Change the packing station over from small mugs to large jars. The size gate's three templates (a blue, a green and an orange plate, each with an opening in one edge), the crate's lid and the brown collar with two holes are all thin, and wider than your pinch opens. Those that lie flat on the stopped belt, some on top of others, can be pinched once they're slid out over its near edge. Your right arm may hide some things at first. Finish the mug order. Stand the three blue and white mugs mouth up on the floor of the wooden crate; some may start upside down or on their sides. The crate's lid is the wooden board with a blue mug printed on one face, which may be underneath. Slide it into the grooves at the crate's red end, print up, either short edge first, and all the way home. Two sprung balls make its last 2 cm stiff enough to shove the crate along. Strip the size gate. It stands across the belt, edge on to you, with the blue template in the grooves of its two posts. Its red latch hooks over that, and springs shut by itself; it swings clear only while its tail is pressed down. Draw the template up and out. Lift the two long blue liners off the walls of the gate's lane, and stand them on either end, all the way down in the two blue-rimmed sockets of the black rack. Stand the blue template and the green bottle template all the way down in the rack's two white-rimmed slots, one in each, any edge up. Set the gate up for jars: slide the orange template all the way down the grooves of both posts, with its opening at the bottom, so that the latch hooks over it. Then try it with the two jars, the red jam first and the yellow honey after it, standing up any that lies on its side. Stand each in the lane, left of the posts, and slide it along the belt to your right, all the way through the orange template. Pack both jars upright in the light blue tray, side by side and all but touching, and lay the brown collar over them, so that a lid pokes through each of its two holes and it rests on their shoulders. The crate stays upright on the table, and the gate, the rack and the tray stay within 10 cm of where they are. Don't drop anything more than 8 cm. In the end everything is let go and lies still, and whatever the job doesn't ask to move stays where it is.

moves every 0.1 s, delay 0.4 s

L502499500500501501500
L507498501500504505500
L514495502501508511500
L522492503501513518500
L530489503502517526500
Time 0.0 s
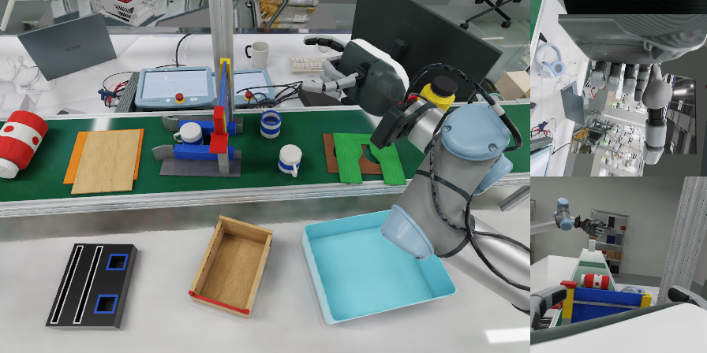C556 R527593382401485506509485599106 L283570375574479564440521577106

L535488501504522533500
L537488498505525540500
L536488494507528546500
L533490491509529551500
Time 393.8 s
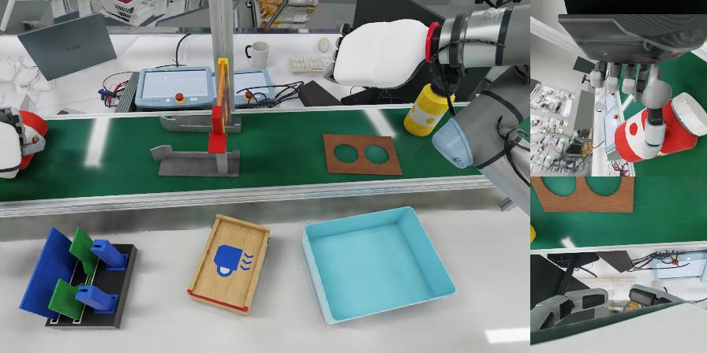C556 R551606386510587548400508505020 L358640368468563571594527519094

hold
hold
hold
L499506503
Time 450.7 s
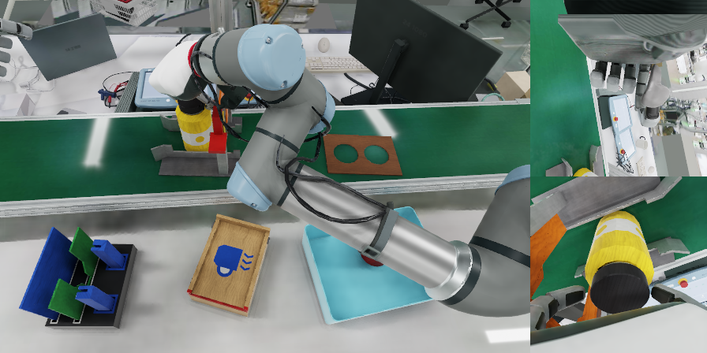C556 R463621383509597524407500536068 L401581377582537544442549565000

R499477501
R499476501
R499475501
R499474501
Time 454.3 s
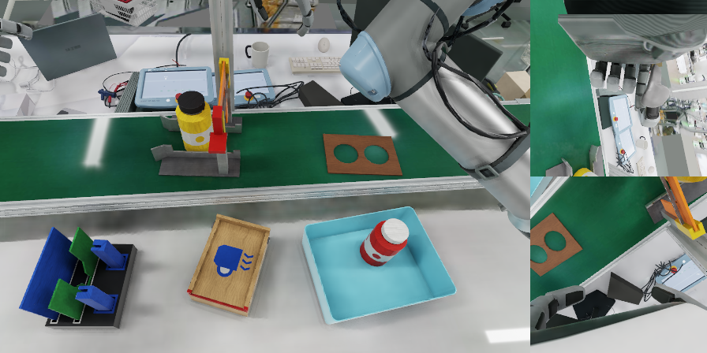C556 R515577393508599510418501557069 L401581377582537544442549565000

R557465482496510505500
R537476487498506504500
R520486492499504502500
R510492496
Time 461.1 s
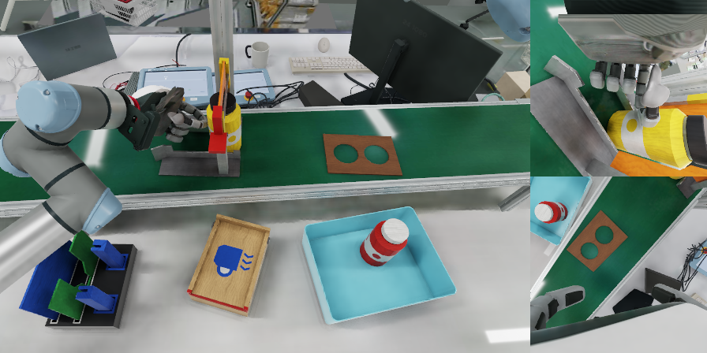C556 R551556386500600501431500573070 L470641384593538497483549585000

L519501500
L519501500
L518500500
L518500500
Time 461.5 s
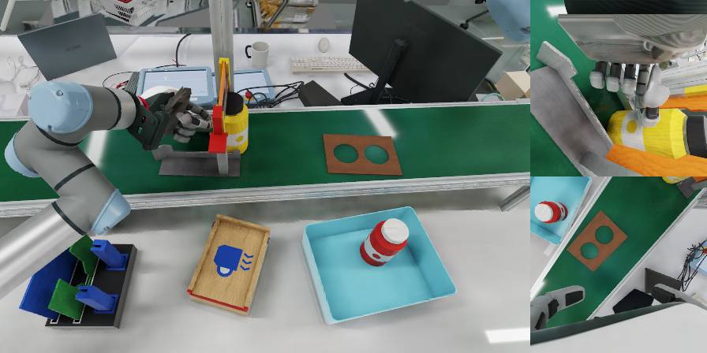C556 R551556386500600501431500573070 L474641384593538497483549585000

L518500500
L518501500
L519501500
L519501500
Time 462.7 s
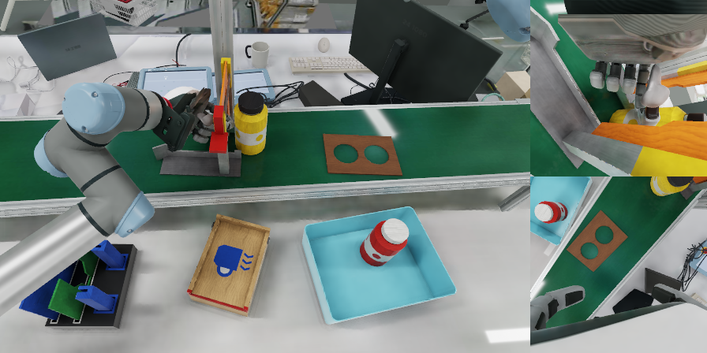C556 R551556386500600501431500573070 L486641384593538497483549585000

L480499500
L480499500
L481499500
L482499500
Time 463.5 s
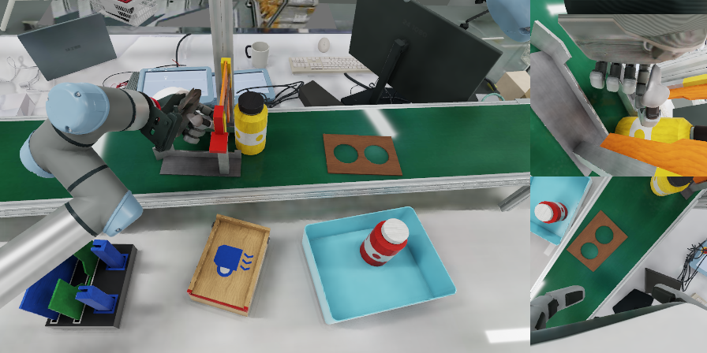C556 R551556386500600501431500573070 L479642384593537497483549585000

L481485500
L483487500
L486490500
L490493500
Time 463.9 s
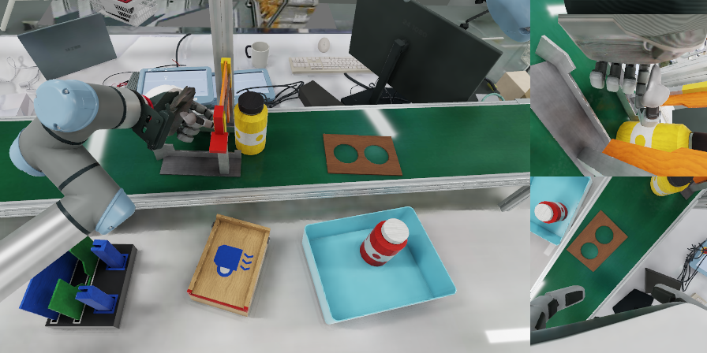C556 R551556386500600501431500573070 L476640384593537497483549585000

L492496500
L494498500
L495499500
L496499500
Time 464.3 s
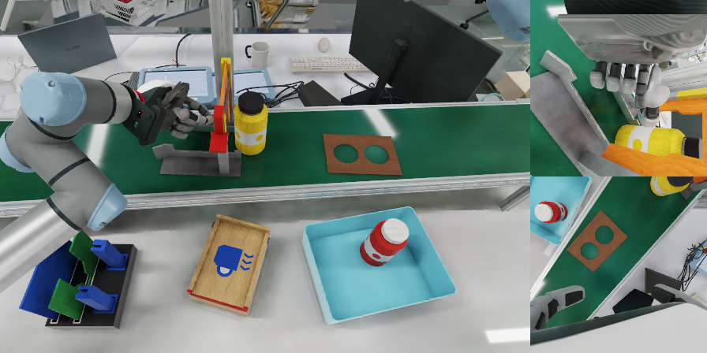C556 R551556386500600501431500573070 L473637384593537497483549585000

L496499500
L497499500
hold
hold
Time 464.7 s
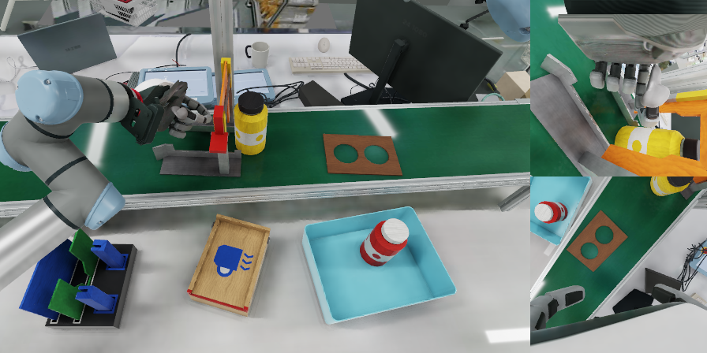C556 R551556386500600501431500573070 L472637384593537497483549585000

hold
hold
hold
R489512504499501501500
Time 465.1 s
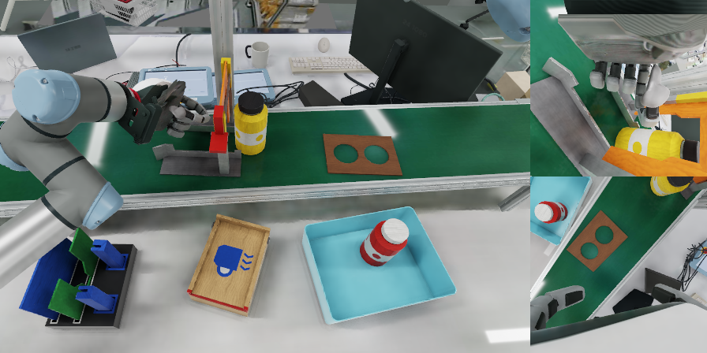C556 R551556386500600501431500573070 L471636384593538497483549585000

R460543511496504505500
R419588517492508509500
R423583515492507509500
R392617510490510512500
R415592504492508509500
R393616495491510511500
R417590492493508509500
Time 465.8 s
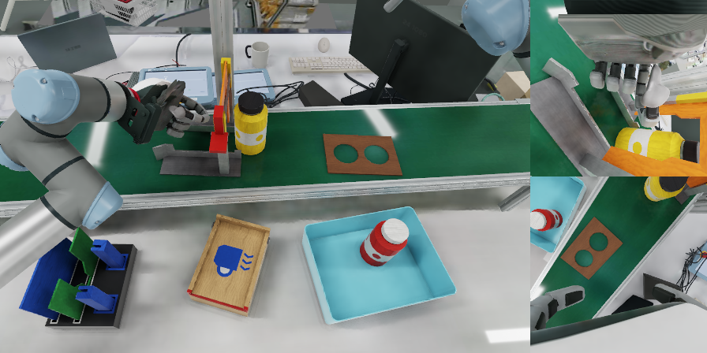C556 R543565388497600498434499575070 L471636384593538497483549585000

R407601483492508510500
R431575485494506507500
R439567483495505506500
R458545487497503504500
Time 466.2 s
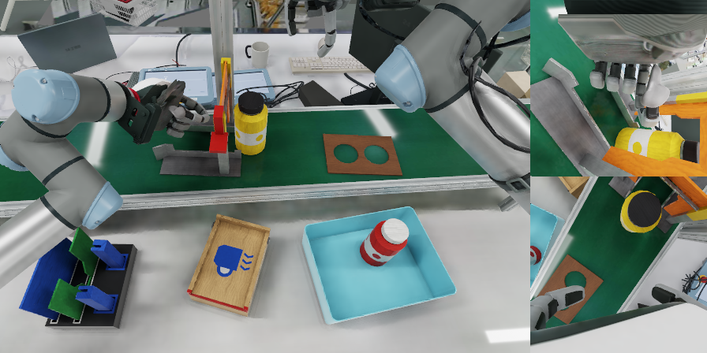C556 R521589391487599491440499580070 L471636384593538497483549585000

R473529490498502503500
R484517494
R491509496
R495505497
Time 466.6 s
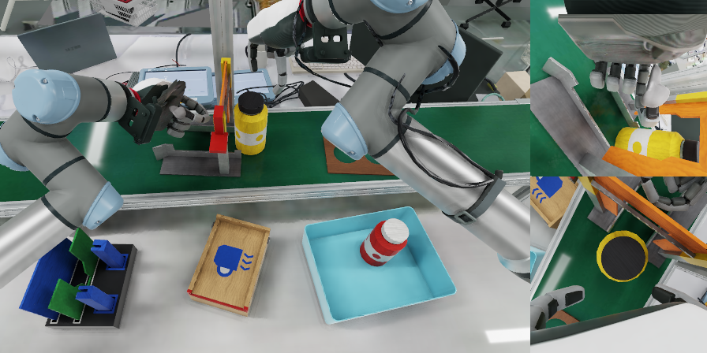C556 R503609388480597487444500583070 L471636384593538497483549585000

R497503498
R498502498
R499502499
hold
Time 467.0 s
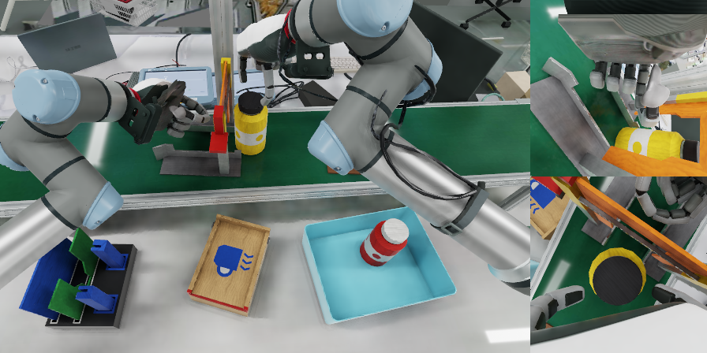C556 R498614386478597487446499584070 L471637384593538497483549585000

hold
hold
hold
R500505500500500500507
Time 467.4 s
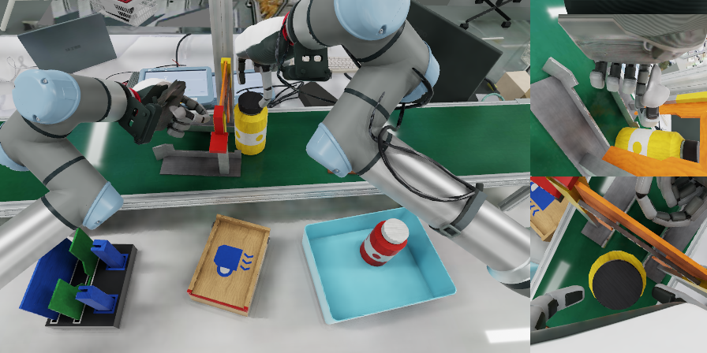C556 R497614386478597486446499584070 L471637384593538497483549585000

R499511500500500500507
R499516499500500500505
R499520499
R499521499
R499519499
R499517499
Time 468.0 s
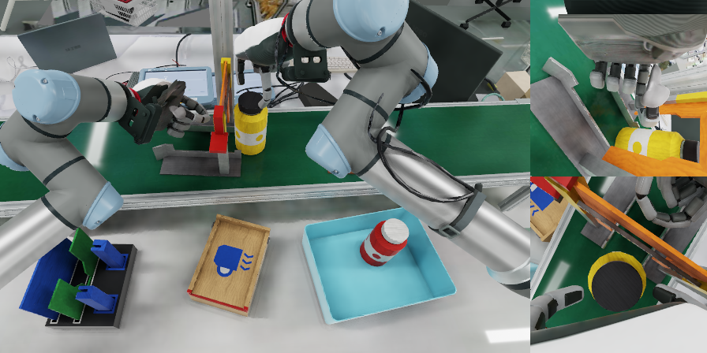C556 R497616386478597486445499584072 L471637384593538497483549585000

R500511499
R500506500
R501503500500500500460
R501501500500500500460
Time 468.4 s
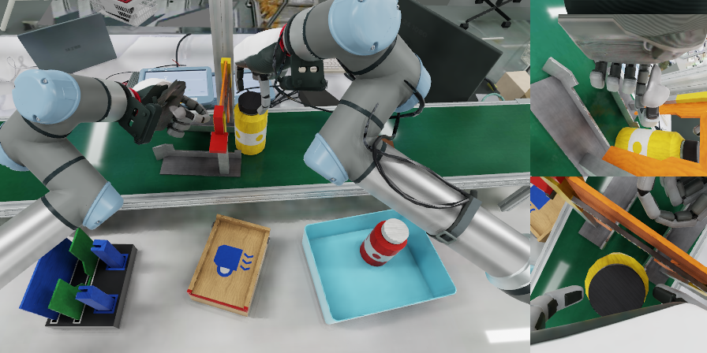C556 R497620385478597486445499584072 L471637384593538497483549585000

R501501500500500500460
R501501500500500500460
R501501500500500500460
R501501500500500500460
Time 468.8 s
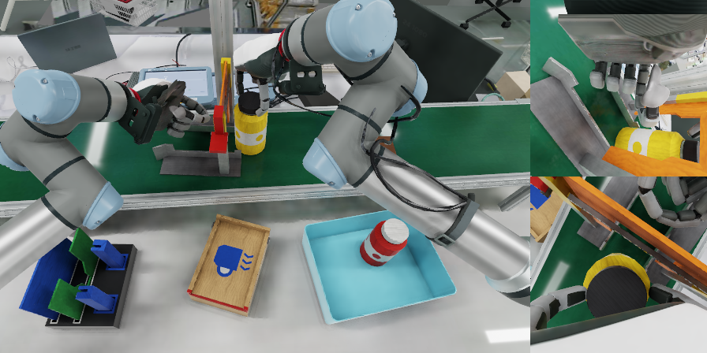C556 R496622385478597486445499584061 L471637384593538497483549585000

R501495500
R501489500
R501489500
R501484500
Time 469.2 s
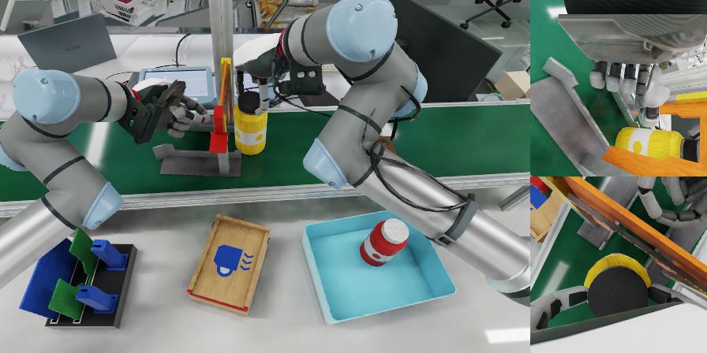C556 R496621385478597486445499584059 L471637384593538497483549585000

R500478501
R499474501
R499473501
R499472501
R499478501
R499483501
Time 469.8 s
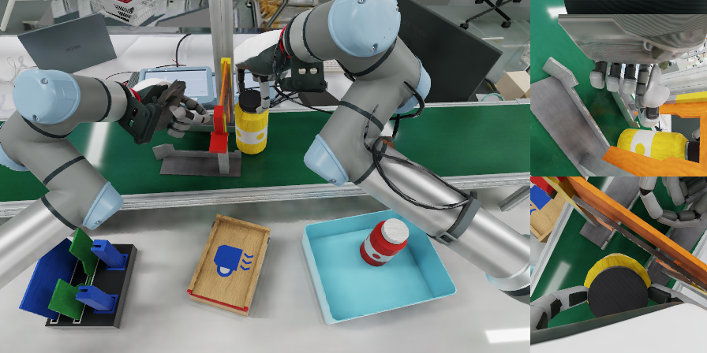C556 R497619385478597486445500584059 L471637384593538497483549585000

R499488501
R499491501
R500493501
R500494501
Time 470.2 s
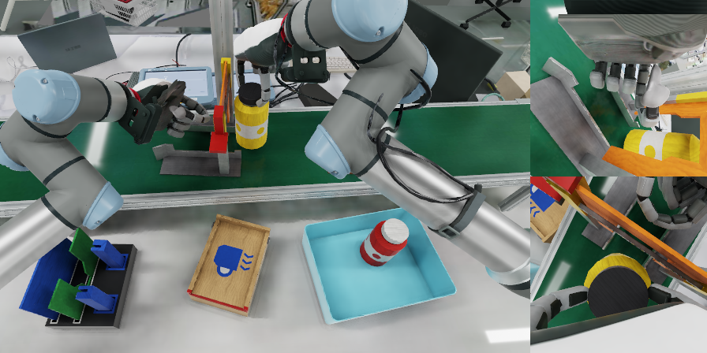C556 R497615385478597486445500584059 L471637384593538497483549585000

R500496500
R500498500
hold
hold
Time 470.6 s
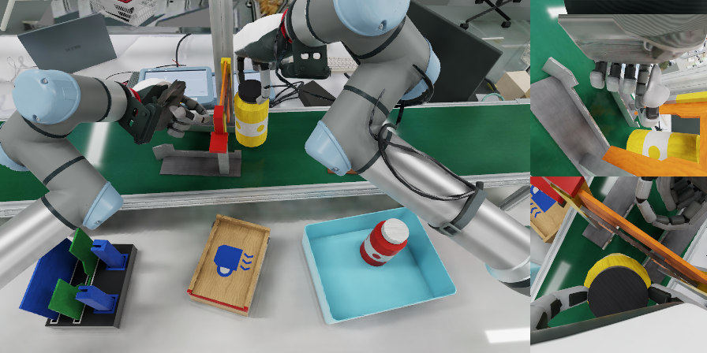C556 R497613385478597486445500584059 L471636384593538497483549585000

hold
hold
R503502498499501499490
R512504491498504499490
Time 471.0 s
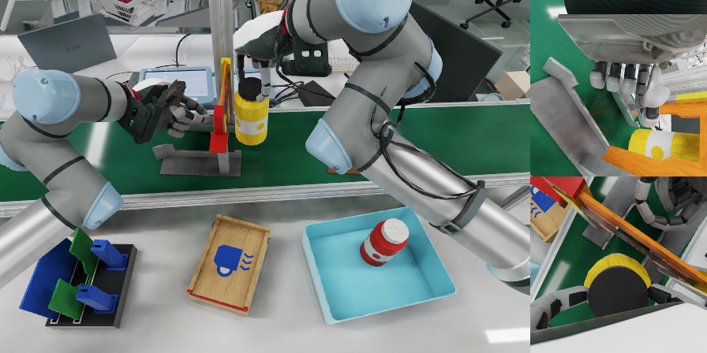C556 R497612385478597486445499584059 L471636384593538497483549585000

R527506481495508499490
R545509468493512499490
R564513453490517499490
R581513439488521499490
R596512426487525498490
R608510414487528498490
R586508430490522498490
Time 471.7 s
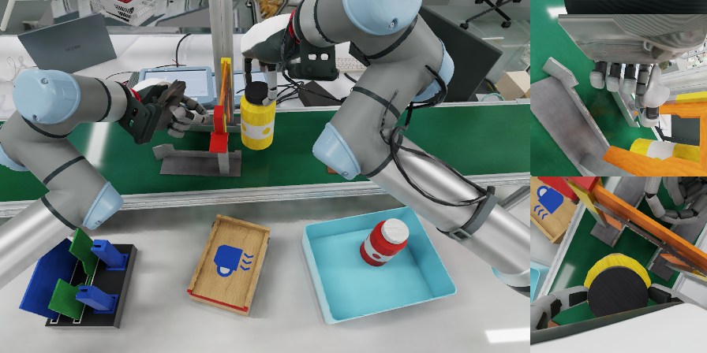C556 R504612380477596484451503587059 L471636384593538497483549585000

R592505423490523497490
R597502418490524497490
R577501434492519497490
R585498426492521497490
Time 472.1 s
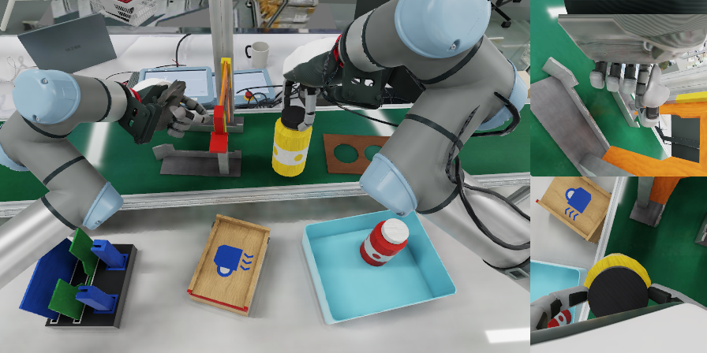C556 R523614365475595480467512594059 L471637384593538497483549585000

R588496422493522497490
R592493417493523497490
R590492418494522497490
R578491428495519497490
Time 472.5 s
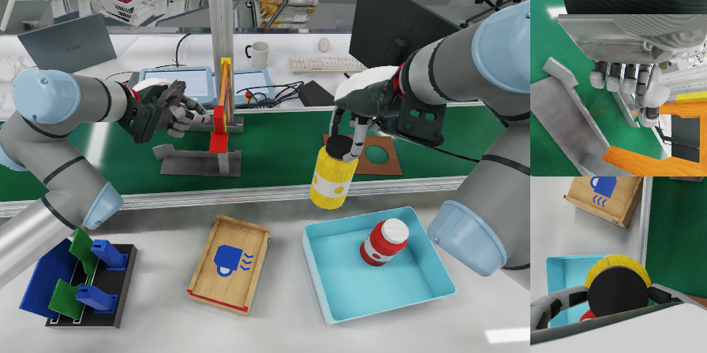C556 R544615347473594477486520597059 L471637384593538497483549585000

R560493444496514497490
R539496463497509498490
R523498478498505499490
R512500488499503499490
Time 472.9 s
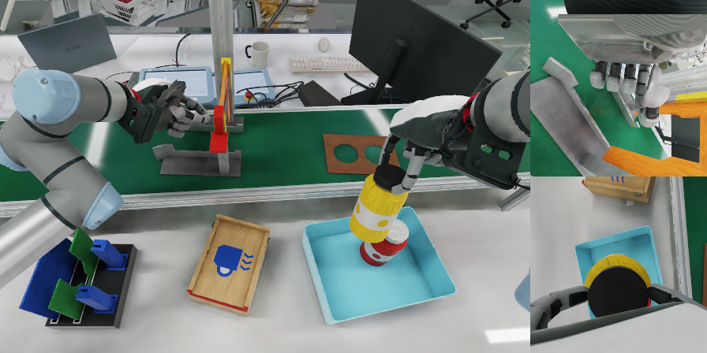C556 R565613328471593477504525597059 L471637384593538497483549585000

R506501494
R503501497
R502501498
R501501499
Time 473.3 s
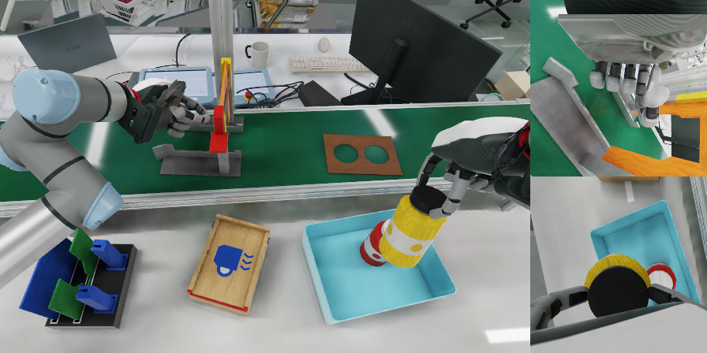C556 R576611317470593477513527595059 L471636384593538497483549585000

hold
hold
hold
hold
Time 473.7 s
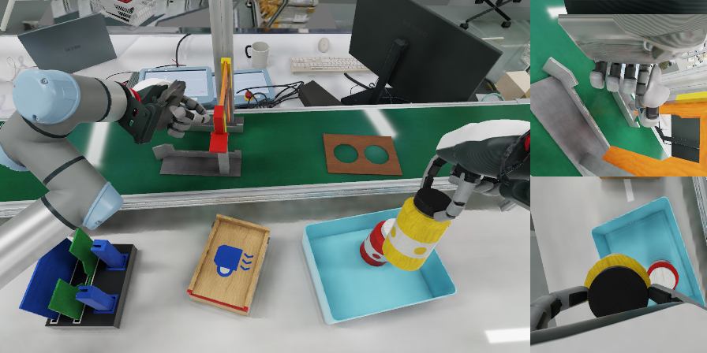C556 R577611316470593477514528595059 L471636384593538497483549585000

R502505500500501500490
R510518498501505499490
R521534495504511497490
R533548491507516496490
R543556488511519494490
R549555486515520494490
R550547486518518494490
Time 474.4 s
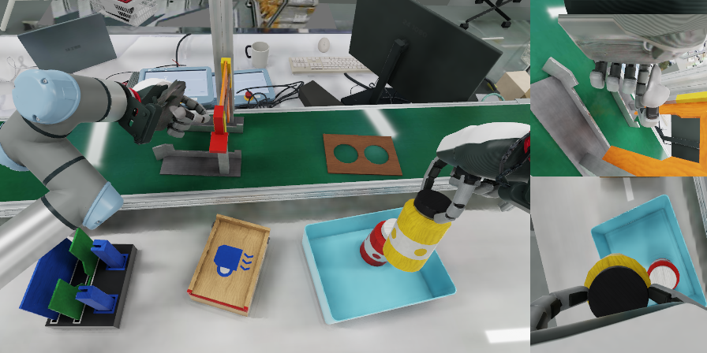C556 R579614316471593478517527595059 L471636384593538497483549585000

R544534489520514495490
R535521492519509497490
R524511495516505498490
R514504497511503499490
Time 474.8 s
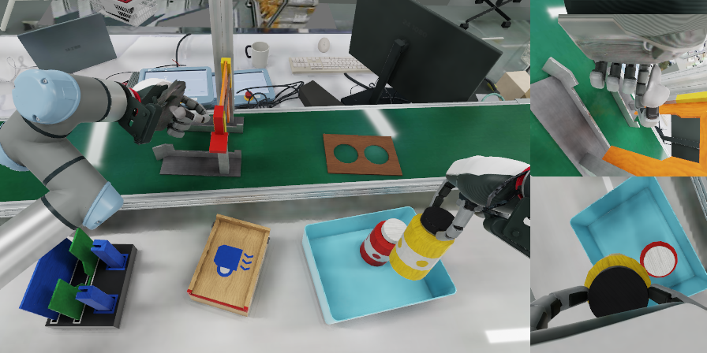C556 R588626313472596489531519593059 L471636384593538497483549585000

R507501499507501500490
R503500500504500500490
hold
hold
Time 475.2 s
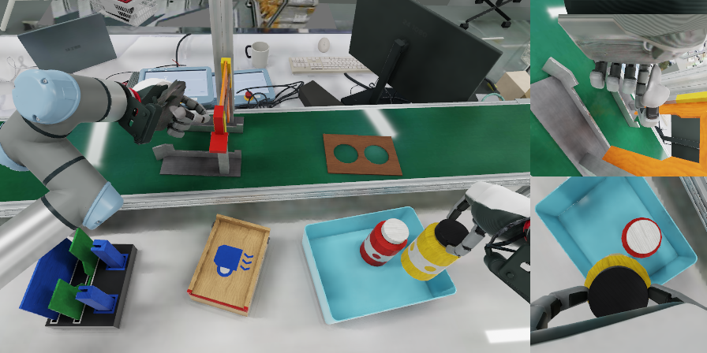C556 R597633311476597507541504591059 L471636384593538497483549585000

hold
hold
hold
hold
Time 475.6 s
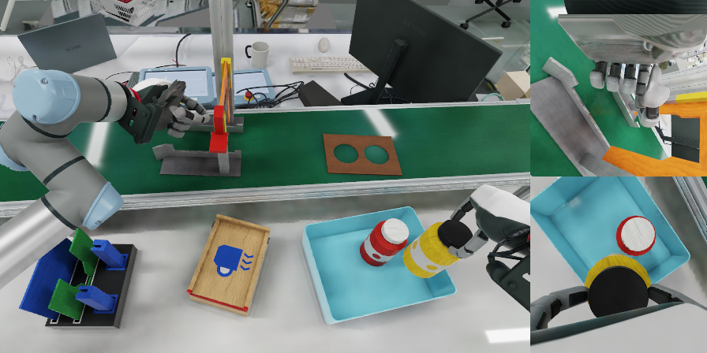C556 R599633311476596511541499591059 L471636384593538497483549585000

hold
R500506500
R500512500
R500518500
R501519500
R501521500
R501522500
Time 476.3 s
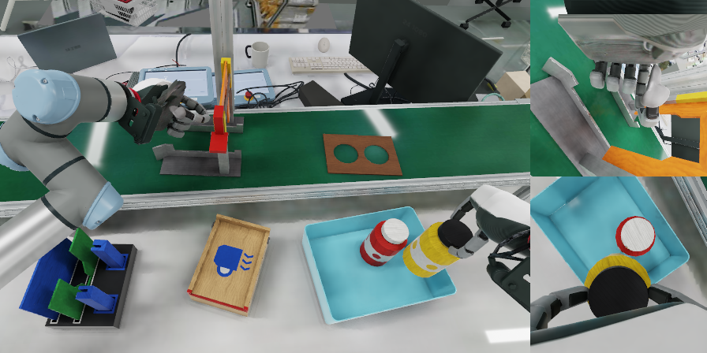C556 R598633311476596511541499591059 L471636384593538497483549585000

R502524500
R502525500
R502526500
R502526500
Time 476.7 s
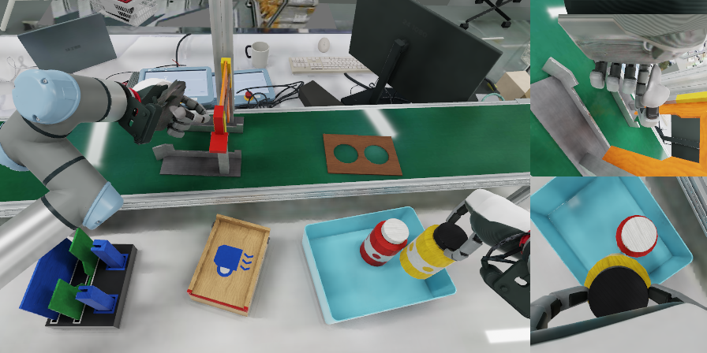C556 R598638311476596511541500591059 L471636384593538497483549585000

R501523500
R501523500
R501523500
R502525500
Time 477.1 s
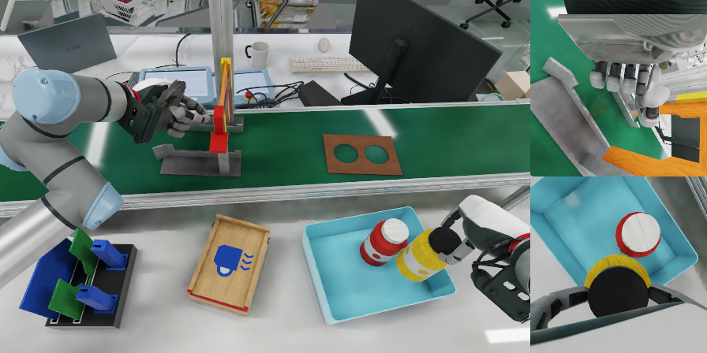C556 R598643311476596511541500591059 L471636384593538497483549585000

R502526500
R502526500
R502526500
R501523500
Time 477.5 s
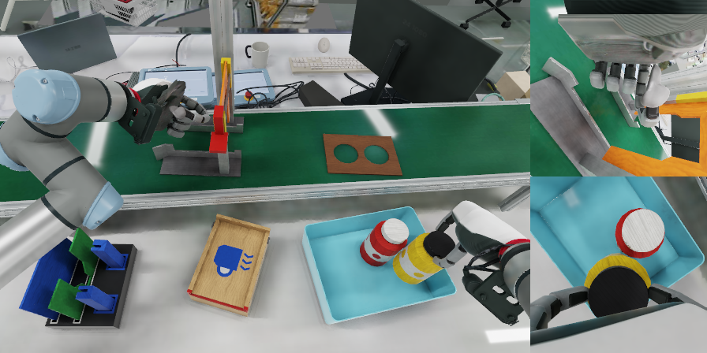C556 R598648311476596511541500591059 L471636384593538497483549585000

R501523500
R501523500
R501523500
R501522500
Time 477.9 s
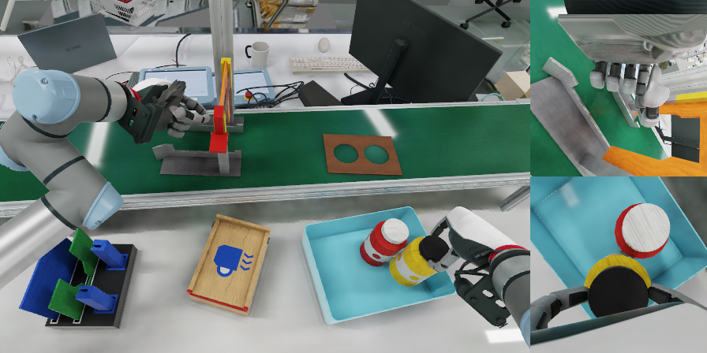C556 R599655311476596511541500591059 L471636384593538497483549585000

R501519500
R501516500
R501513500
R500511500
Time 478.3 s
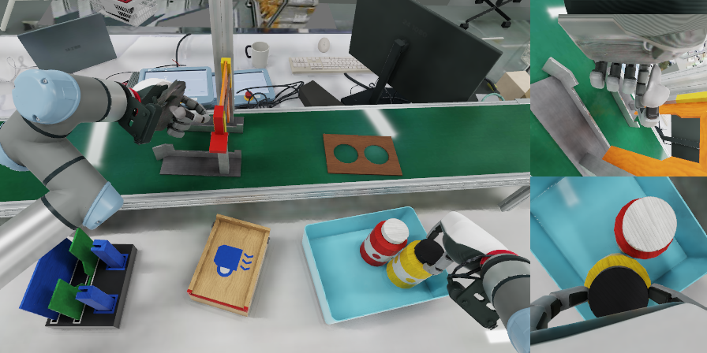C556 R599659311476596511541500591059 L471636384593538497483549585000

R500508500
R500505500
R500503500501500499523
R500502500501500499523
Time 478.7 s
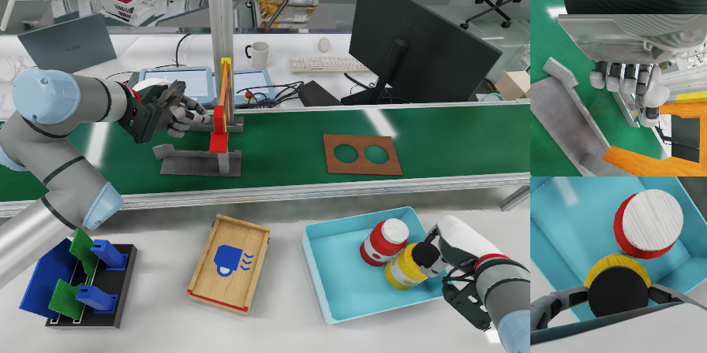C556 R599664311476596511541500591059 L471636384593538497483549585000

R500502500501500499521
R501501499500500500506
R501501499
hold
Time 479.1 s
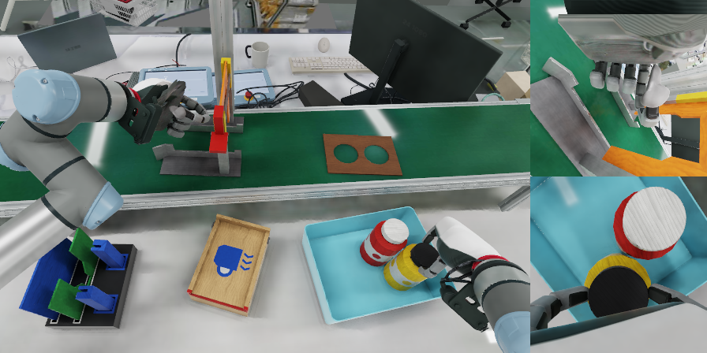C556 R599664311476596512541499591064 L471636384593538497483549585000

R501500500500500500505
R501494500500500500505
R501488500
R500483500
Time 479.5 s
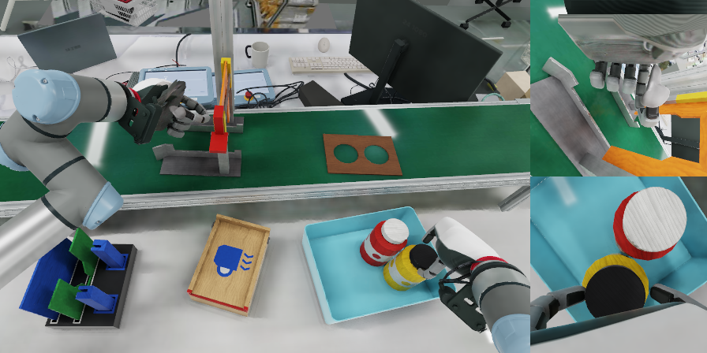C556 R599665311477596512541499591066 L471636384593538497483549585000

R500478500
R500475500
R500477500
R500482501500500500460
R500488501500500500460
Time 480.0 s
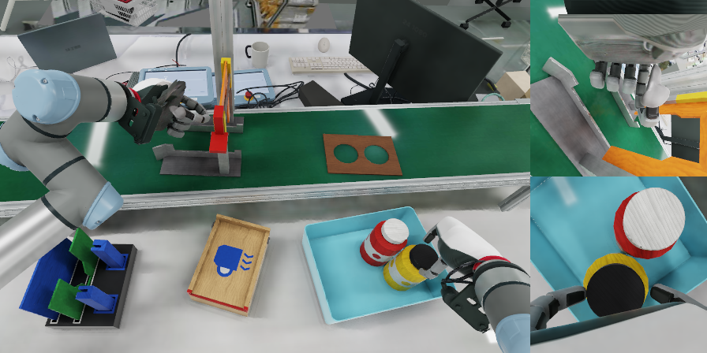C556 R599663310477596512541499591067 L471636384593538497483549585000

R500492501500500500460
R499495501500500500475
R499497501500500500482
R499498500
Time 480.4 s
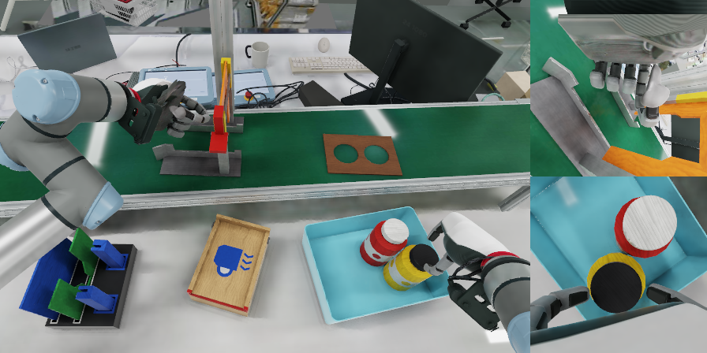C556 R599658310477596512541499591044 L471636384593538497483549585000

hold
hold
hold
hold
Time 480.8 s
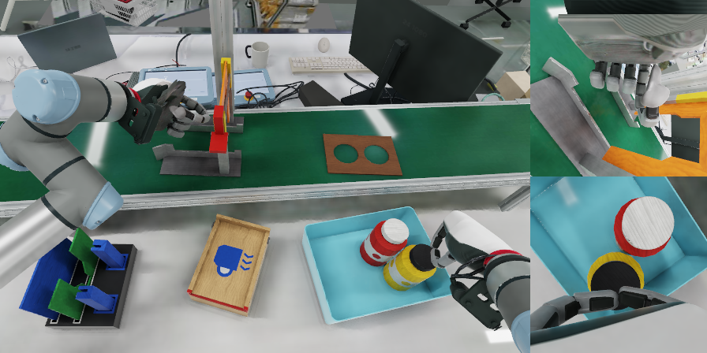C556 R599657310477597512541499591000 L471636384593538497483549585000

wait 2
R497502504
R490506515499498499500
R478510533499496499500
R465510555498493498500
R452505579498490497500
R441493599499487496500
R436478614501485495500
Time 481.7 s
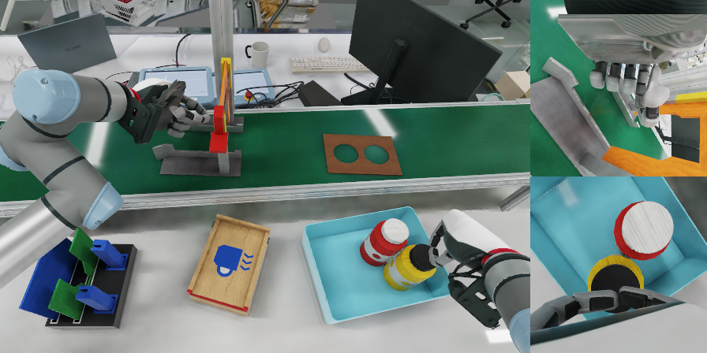C556 R598657312477597512540499591000 L471636384593538497483549585000

R450477592501488496500
R453466592502488495500
R460462583503489495500
R468464569503490496500
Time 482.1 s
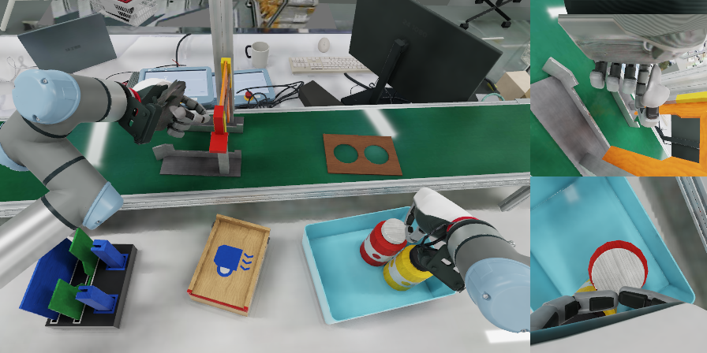C556 R587659328478597508534500594000 L471636384593538497483549585000

R478473549502493497500
R487482531501496498500
R494490517
R498495509
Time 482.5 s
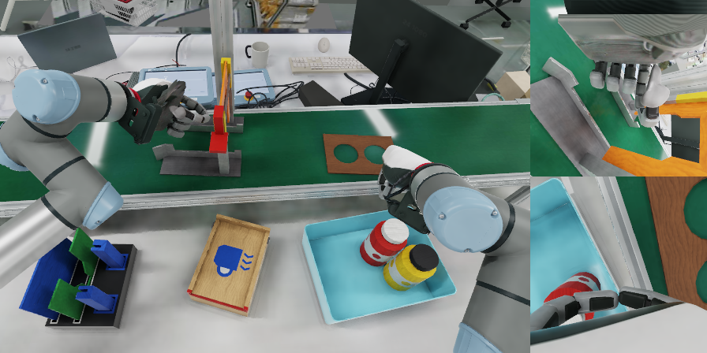C556 R575652351480598508524497597000 L471636384593538497483549585000

R500498504
R501499502
hold
hold
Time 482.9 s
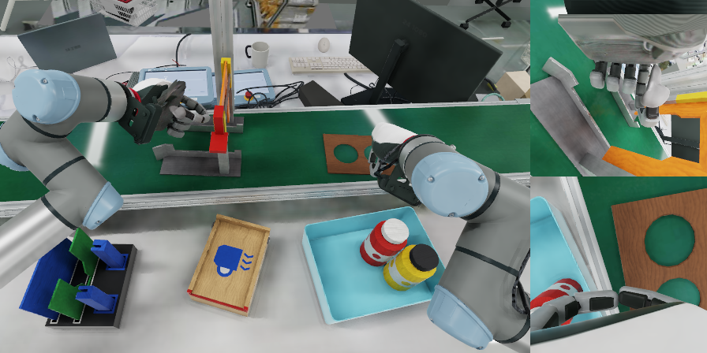C556 R571647360482598508519495598000 L471636384593538497483549585000

hold
hold
R497503503500498500500
R489507511499494498500
